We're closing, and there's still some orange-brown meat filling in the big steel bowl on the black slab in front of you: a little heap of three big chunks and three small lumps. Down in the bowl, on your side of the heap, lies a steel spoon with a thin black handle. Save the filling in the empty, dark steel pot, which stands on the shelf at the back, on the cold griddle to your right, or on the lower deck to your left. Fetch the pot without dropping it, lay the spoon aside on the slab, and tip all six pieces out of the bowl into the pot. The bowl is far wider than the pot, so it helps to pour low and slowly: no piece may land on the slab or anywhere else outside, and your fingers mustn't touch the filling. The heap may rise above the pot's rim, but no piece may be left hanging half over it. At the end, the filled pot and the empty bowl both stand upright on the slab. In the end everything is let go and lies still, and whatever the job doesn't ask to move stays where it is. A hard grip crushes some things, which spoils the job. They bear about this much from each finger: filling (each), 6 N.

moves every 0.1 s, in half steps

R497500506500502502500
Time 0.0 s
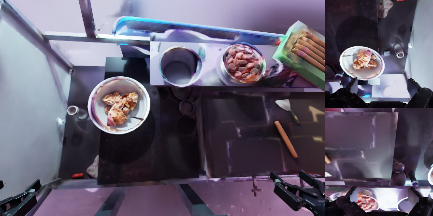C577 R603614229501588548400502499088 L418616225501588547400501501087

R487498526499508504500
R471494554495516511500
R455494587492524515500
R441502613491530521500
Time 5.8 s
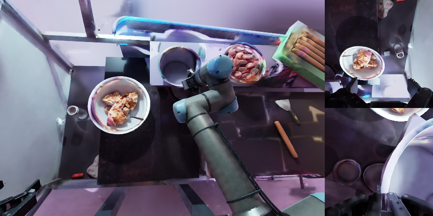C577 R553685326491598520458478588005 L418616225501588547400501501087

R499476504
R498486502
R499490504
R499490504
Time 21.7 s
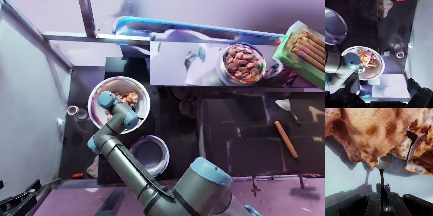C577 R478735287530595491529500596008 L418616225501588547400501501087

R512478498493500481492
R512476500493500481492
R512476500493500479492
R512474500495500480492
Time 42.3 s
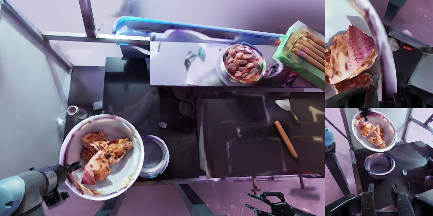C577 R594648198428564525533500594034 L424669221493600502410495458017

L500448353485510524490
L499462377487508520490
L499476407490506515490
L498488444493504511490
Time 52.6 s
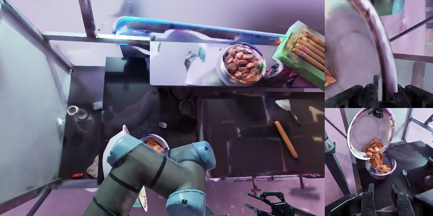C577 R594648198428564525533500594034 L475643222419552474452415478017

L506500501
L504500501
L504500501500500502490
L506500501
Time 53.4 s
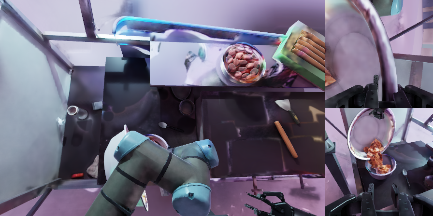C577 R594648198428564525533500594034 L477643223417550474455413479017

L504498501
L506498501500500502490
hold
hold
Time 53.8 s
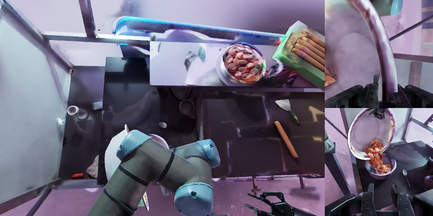C577 R594648198428564525533500594034 L478643223417549474455413479017

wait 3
L502502502
L504502501
L509502505
L513500504
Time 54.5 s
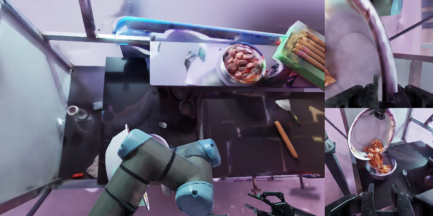C577 R594648198428564525533500594034 L478643223417549474455413479017

L517500506498500500490
L517500506
L513502504
L510502503
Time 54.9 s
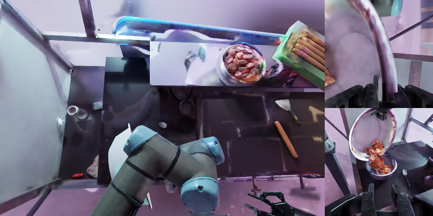C577 R594648198428564525533500594034 L481643225417549474456413480017

L510500503
L510500503
L510500503
L510502503
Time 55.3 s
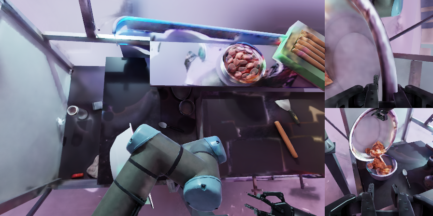C577 R594648198428564525533500594034 L483643225417548474456413480017

L512500502
L508500503
L508500501
L506502503
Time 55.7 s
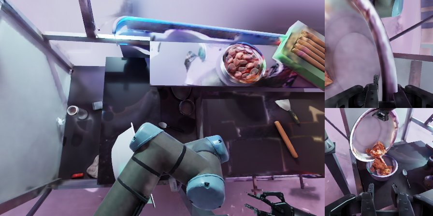C577 R594648198428564525533500594034 L484643226417548474456413480017

L508502501
L506500501
L508500501
L506500501
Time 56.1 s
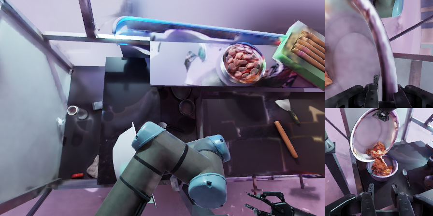C577 R594648198428564525533500594034 L485643226417548474456413480017

L506502501
L504500501
L506500501
L506500501
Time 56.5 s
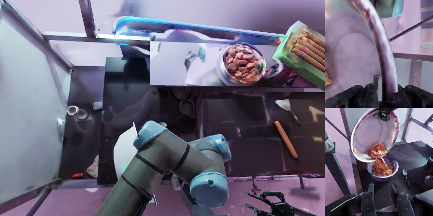C577 R594648198428564525533500594034 L486643226417548474456413480017

L506502501
L506502501
L506502501
L506500501
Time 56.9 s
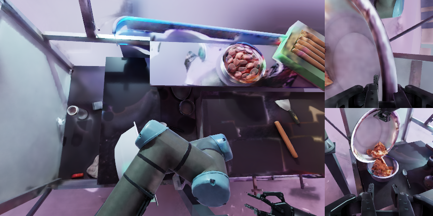C577 R594648198428564525533500594034 L487643227417548474456413480017

L504500501
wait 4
L500500498
L497498496
L493494495
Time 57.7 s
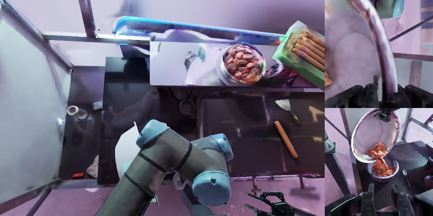C577 R594648198428564525533500594034 L487643226417548474456413480017

L487490494502498500490
L483486492
L483486492
L483486492
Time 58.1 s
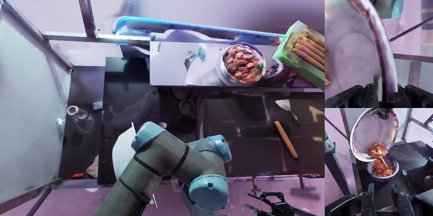C577 R594648198428564525533500594034 L485641225417549473456413479017

L483486492500500498490
L481486493
L483486494
L481488495
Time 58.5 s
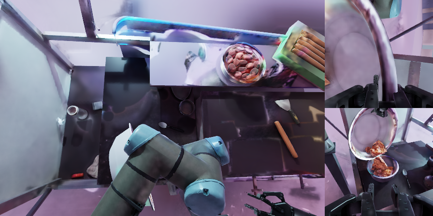C577 R594648198428564525533500594034 L482639224417550473455413479017

L481486495502500498490
L481486493
L483486494
L485490496
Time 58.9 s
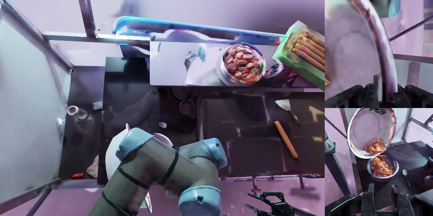C577 R594648198428564525533500594034 L479637223418551473454414478017

L489492495
L494496497
L496498499
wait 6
L504500499
L506500499498502502490
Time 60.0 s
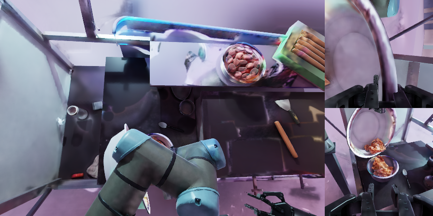C577 R594648198428564525533500594034 L478636223418551473454414478017

L514500500
L520502501497502506490
L527502502499500506490
L529502502497500508490
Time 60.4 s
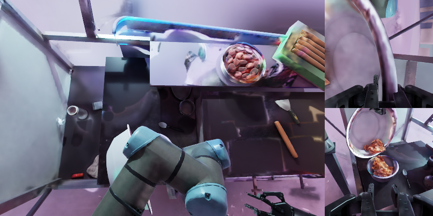C577 R594648198428564525533500594034 L482636223416547474457412480017

L527500504497500506490
L525502507497500508490
L523502509497500508490
L525502509497500508490
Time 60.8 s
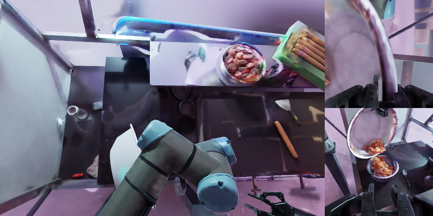C577 R594648198428564525533500594034 L486636224414543473461410482017

L525500509497500508490
L523502509497500508490
L524502511497500508490
L524502511497500506490
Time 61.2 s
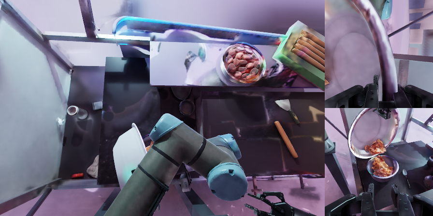C577 R594648198428564525533500594034 L490636226412538472466407483017

L524502511497500506490
L521504509497500508490
L515504506499500506490
L515504506499500506490
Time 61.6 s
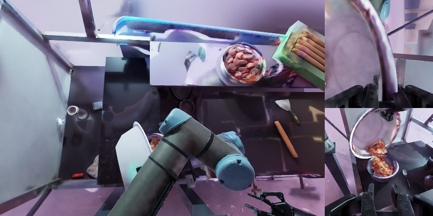C577 R594648198428564525533500594034 L493636227410534472470406484017

L515502508
L517502508497500505490
L515502506497500505490
L513504504497500506490
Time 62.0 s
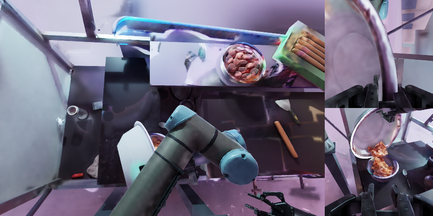C577 R594648198428564525533500594034 L496637228409531471472405486017

L513504506
L511502505
L511502505499500504490
L510502503
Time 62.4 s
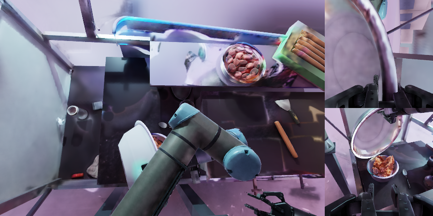C577 R594648198428564525533500594034 L497637229409528471475404486017

L511504505
L511502505498500502490
L508502503
L508502501
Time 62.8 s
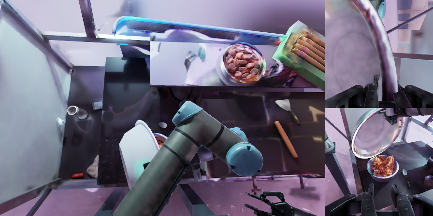C577 R594648198428564525533500594034 L499637230408527471476404487017

L506504501500500502490
L508504503
L506502503499500504490
L506502503
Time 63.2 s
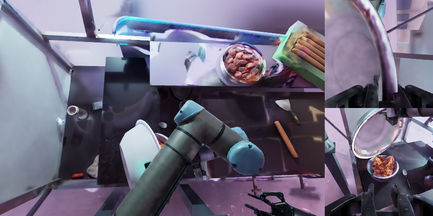C577 R594648198428564525533500594034 L500637230408525471478403487017

L506502501
L506504501
L508502501500500502490
L506502503
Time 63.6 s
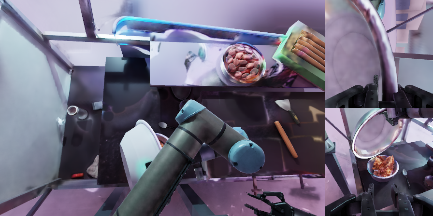C577 R594648198428564525533500594034 L501637231408524471478403487017

L506502503498500502490
L506504501
L506504501498500502490
L506502501
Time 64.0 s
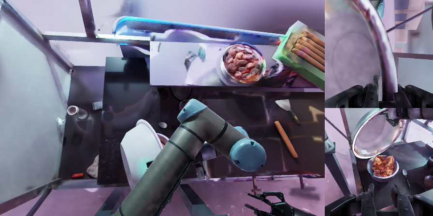C577 R594648198428564525533500594034 L501637231407523471479403488017

L504502501
hold
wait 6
L492498503500498498490
L473494512499494490490
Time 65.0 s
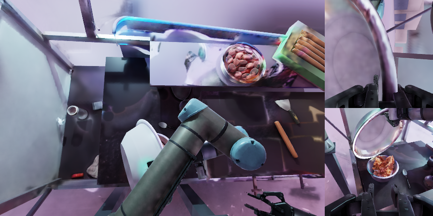C577 R594648198428564525533500594034 L501637232408524470479403488017

L446490521499490478490
L417482531502488467490
L396476536504486459490
L378470541508486453490
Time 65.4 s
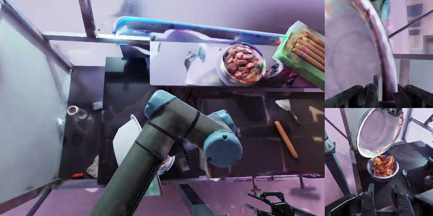C577 R594648198428564525533500594034 L486635238417542464460409485017

L366466540511490450490
L358462538516494451490
L357458530520498455490
L360454523525500458490
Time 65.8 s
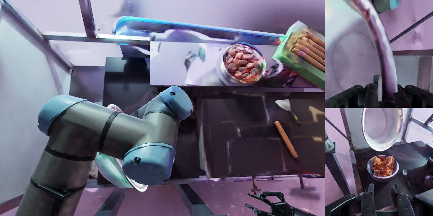C577 R594648198428564525533500594034 L461628244436569467436428475017

L369452514526504466490
L380454508527506474490
L399460500524506483490
L423468496518504487490
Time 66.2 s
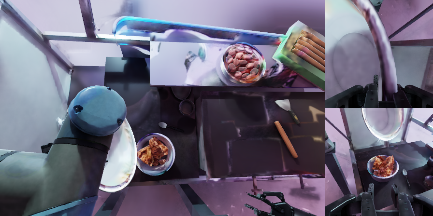C577 R594648198428564525533500594034 L440620246447582480425443467017

L453478496511502492490
L480490499506502497490
L494496499
hold
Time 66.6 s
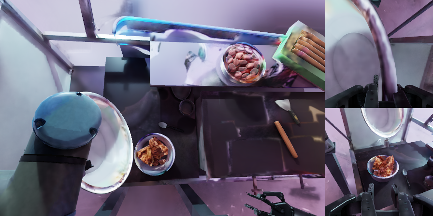C577 R594648198428564525533500594034 L436618245448584484423446466017

hold
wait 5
L501510506500500498490
L501536520499498492490
L501576540498496482490
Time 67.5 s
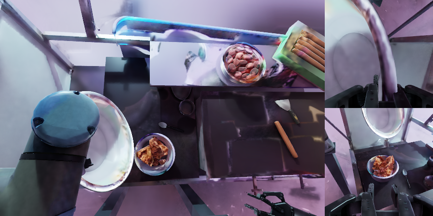C577 R594648198428564525533500594034 L436622247451586484422448465017

L500620561496492474490
L498654577497492466490
L496680589501492460490
L491698594504492453490
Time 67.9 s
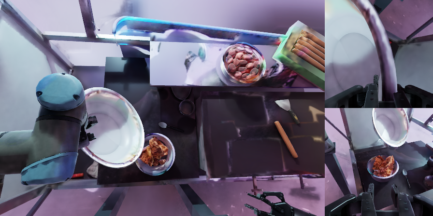C577 R594648198428564525533500594034 L436649261472594482414467461017

L486710593507492451490
L482714589511492448490
L479712582517492447490
L474700572521494449490
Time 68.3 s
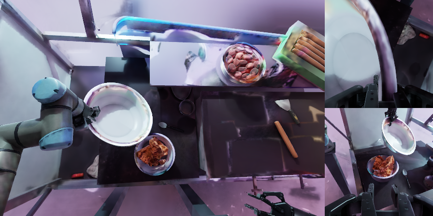C577 R594648198428564525533500594034 L432688278504599489410499455017

L472684558523494450490
L472664546526496454490
L473642536529496460490
L475618524530496466490
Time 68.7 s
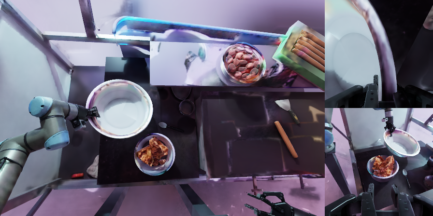C577 R594648198428564525533500594034 L427716286532595507416531456017

L478594515528496470490
L483572508523496477490
L488550504518498483490
L494530501511498490490
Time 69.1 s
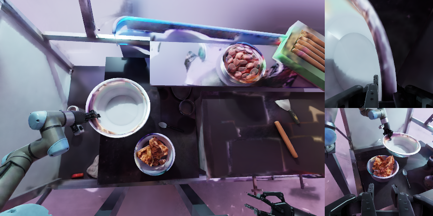C577 R594648198428564525533500594034 L423728288544588521422548460017

L498514500505500493490
L502504500
hold
hold
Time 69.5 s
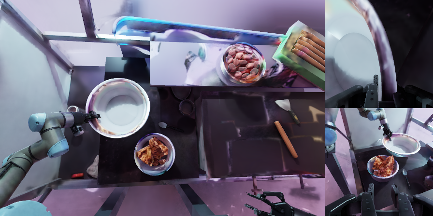C577 R594648198428564525533500594034 L423729287545586522423550461017

hold
L500506502
L500512502
L500518500
L500518500
L500516500
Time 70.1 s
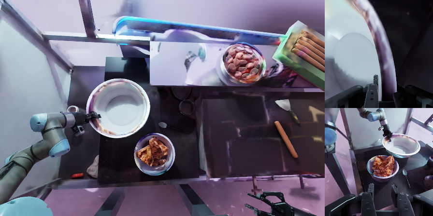C577 R594648198428564525533500594034 L423732288545586522423550461017

L500516500
L500510500
L500506500
L500502500500500500528
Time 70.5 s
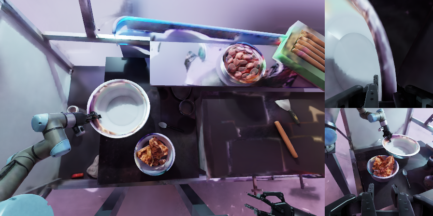C577 R594648198428564525533500594034 L423733288545586522423550461017

L500502500500500500528
L500502500500500500528
L500502500500500500518
L500502500500500500505
